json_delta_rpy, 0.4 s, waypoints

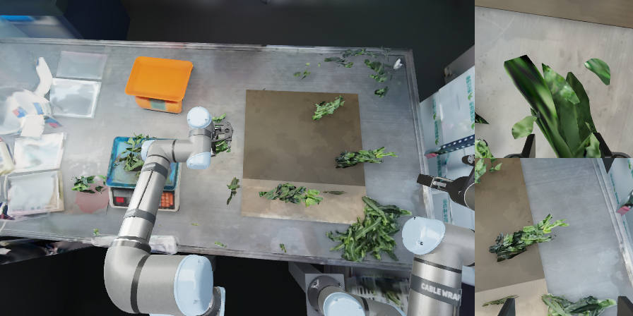R 420 -549 386, 36 -9 -93, -25 -97 0, 87. L 614 170 123, -1 0 -100, -99 -11 1, 53. Camera 298 6 1137, 25 6 -97, 1 -100 -5

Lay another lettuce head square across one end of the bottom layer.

{"right": {"position": {"x": 0.1, "y": -0.1, "z": 0.3}, "grip": 1.00}, "left": {"position": {"x": -1.1, "y": 0.0, "z": 20.0}, "rotation": {"roll": 0.0, "pitch": -0.3, "yaw": 0.0}}}
